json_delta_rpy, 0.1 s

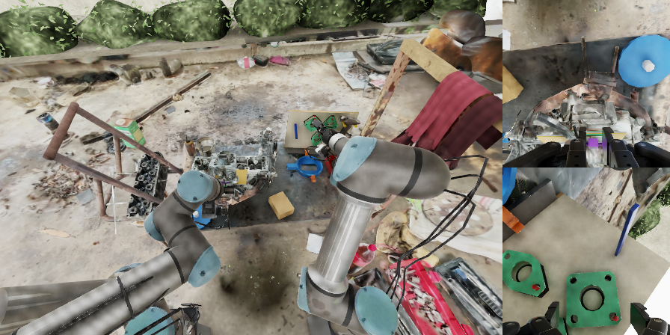R 756 -354 220, 93 15 -32, 16 64 75, 79. L 413 121 245, 51 -7 -86, 11 99 -1, 20. Camera -43 26 924, 63 -4 -77, -8 -100 -2

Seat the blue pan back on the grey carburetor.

{"left": {"position": {"x": 1.7, "y": 9.6, "z": -10.1}, "rotation": {"roll": 1.7, "pitch": 2.0, "yaw": -0.8}}}
